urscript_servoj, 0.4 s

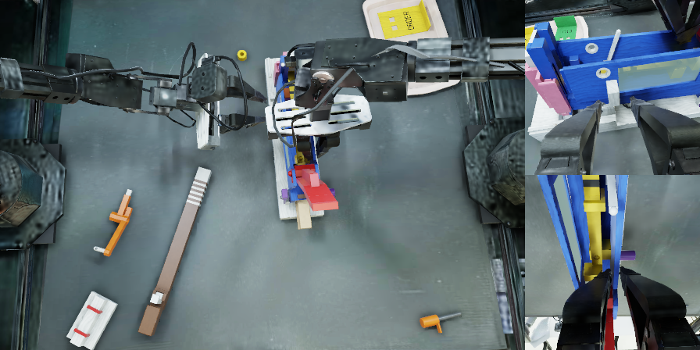R joints -11 10 8 12 74 73, 22 -79 125, -19 -1 -98, 6 -100 0, 5. L joints 22 9 44 37 -35 -19, 108 4 106, 0 -92 -39, -100 3 -6, 24. Camera -199 8 874, 24 0 -97, -4 -100 -1
servoj([-0.1902, 0.1729, 0.1342, 0.2048, 1.2990, 1.2707]) # right
rq_move(235) # right
servoj([0.3782, 0.1517, 0.7665, 0.6438, -0.6086, -0.3337]) # left
rq_move(153) # left

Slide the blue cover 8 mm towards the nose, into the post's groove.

rq_move(255) # right
servoj([0.3871, 0.1473, 0.7646, 0.6258, -0.6096, -0.3247]) # left
rq_move(155) # left
